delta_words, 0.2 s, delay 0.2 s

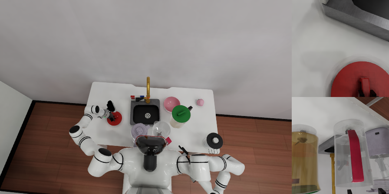R 210 1117 110, -57 25 78, -81 -1 -58, 51. L -286 1301 400, 23 97 12, 43 1 -90, 14. Camera 1345, 0 91 42, 100 0 0

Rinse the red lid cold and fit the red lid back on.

R right 0 open 1 L right 19 up 46 away 2 cw 1 tipright 1 close 14
